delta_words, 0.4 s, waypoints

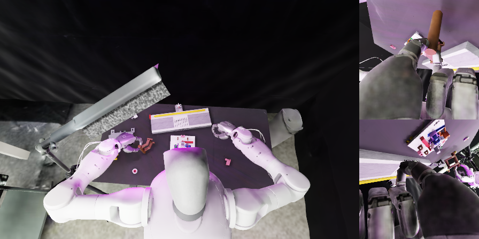R 208 1179 426, -49 87 0, 12 7 -99, 0, tips -36 -93 190, -39 -97 191, -26 -79 97, -5 -80 91, 14 -85 82. L -254 1169 332, 42 90 -14, 23 4 97, 18, tips -40 88 191, -40 116 192, -22 83 95, -3 85 90, 15 90 78. Camera 1301, -1 91 40, 100 1 0

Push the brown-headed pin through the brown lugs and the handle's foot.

R right 0 tipaway 0t500500500i500500500r500500500 L right 56 up 19 away 31 tipnear 6 ccw 14 tipright 18 close 18i500500500m500500500
